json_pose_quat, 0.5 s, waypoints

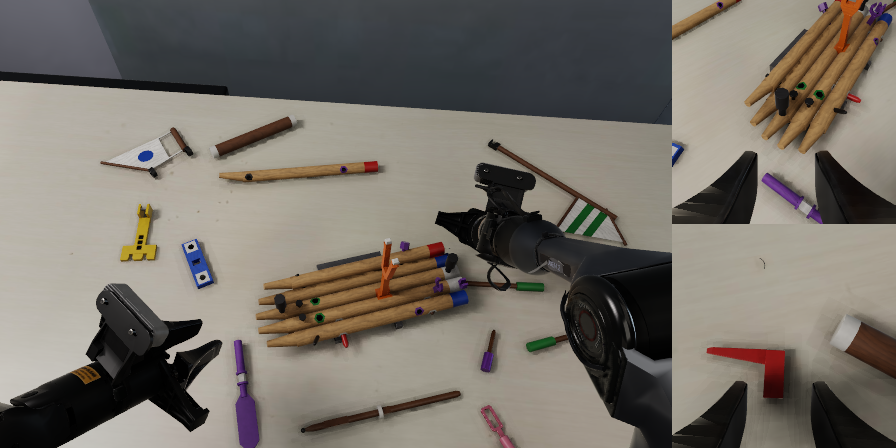R 467 -225 31, 59 -17 -79, -28 -96 1, 34. L 197 149 153, 66 -50 -56, -61 -80 0, 30. Camera -8 -31 734, 55 6 -83, 10 -99 0
{"right": {"position": [0.467, -0.225, 0.031], "rotation": [0.047, 0.937, -0.131, 0.320], "gripper": 0.034}, "left": {"position": [0.197, 0.149, 0.153], "rotation": [0.150, 0.837, -0.282, 0.445], "gripper": 0.030}}

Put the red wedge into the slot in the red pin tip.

{"right": {"position": [0.480, -0.228, 0.014], "rotation": [0.046, 0.934, -0.131, 0.328], "gripper": 0.033}}
